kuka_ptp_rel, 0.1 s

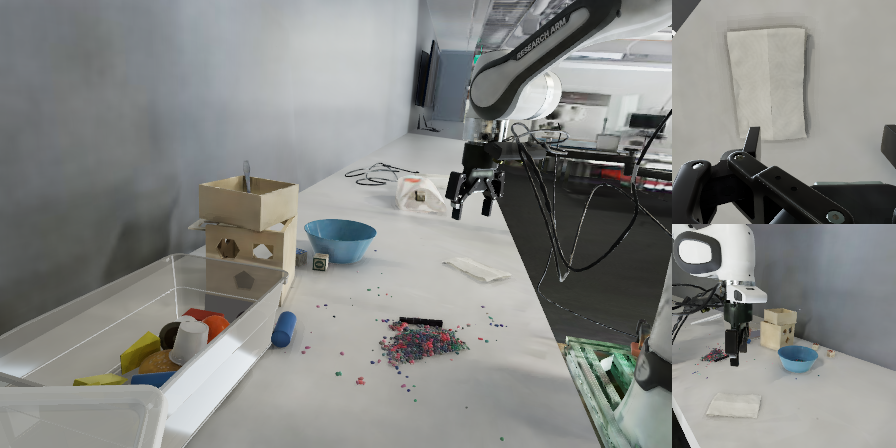R joints -21 -13 -29 -141 -8 130 2, 350 293 133, 0 -1 -100, -71 71 -1, 87. Camera -619 355 371, 93 24 -29, 27 -96 7

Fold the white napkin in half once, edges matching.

END
